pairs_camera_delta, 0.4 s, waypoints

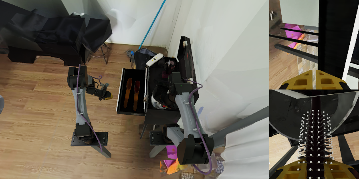R 168 82 842, -17 34 92, 89 45 0, 13. L -181 59 1147, 86 31 41, 51 -42 -75, 0. Camera 908, 1 -51 -86

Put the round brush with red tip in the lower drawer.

R: position x=-20 y=+3 z=-102 rotation rx=+21.1 ry=-2.7 rz=-1.8 grip=-13 | L: position x=+0 y=+0 z=+0
